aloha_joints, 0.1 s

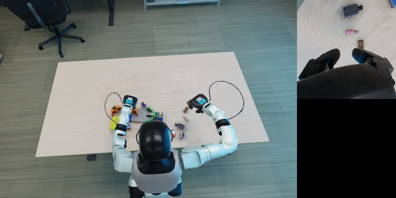R joints -41 -86 37 10 -15 -26 4, 301 -248 175, 0 0 -100, 70 72 0, 23, tips -11 67 126, -10 97 123, -47 42 56. L joints -47 23 -12 21 72 -1 -26, 381 130 84, 2 1 -100, 88 -47 2, 14, tips 9 70 125, 10 91 128, 46 40 54. Camera -112 27 1105, 47 -1 -88, -5 -100 -2
[-0.814, 0.398, -0.215, 0.371, 1.265, -0.021, -0.453, 0.15, 0.009, 0.070, 0.125, 0.010, 0.091, 0.128, 0.046, 0.040, 0.054, -0.714, -1.508, 0.653, 0.175, -0.259, -0.458, 0.064, 0.24, -0.011, 0.067, 0.126, -0.010, 0.097, 0.123, -0.047, 0.042, 0.056]

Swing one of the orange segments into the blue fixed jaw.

[-0.807, 0.431, -0.223, 0.361, 1.221, -0.110, -0.452, 0.00, 0.010, 0.070, 0.125, 0.010, 0.091, 0.128, 0.046, 0.040, 0.054, -0.714, -1.508, 0.653, 0.175, -0.259, -0.458, 0.064, 0.28, -0.011, 0.067, 0.126, -0.010, 0.096, 0.123, -0.047, 0.042, 0.055]
